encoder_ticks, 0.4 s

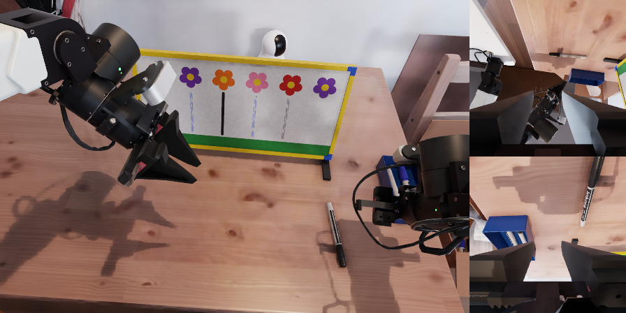R joints 6 77 43 -26 6 8, 316 -280 97, 51 -1 -86, 6 100 2, 38. L joints -22 99 88 -67 47 63, 287 58 218, -14 -74 -66, 99 -4 -16, 33. Camera 2 -11 586, 65 1 -76, 5 -100 3
2114,2925,2539,1754,2111,2137,38,1800,3172,3053,1284,2584,2766,33

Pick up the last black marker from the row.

2246,2835,2438,1805,2181,2215,39,1796,3185,3069,1270,2584,2775,34
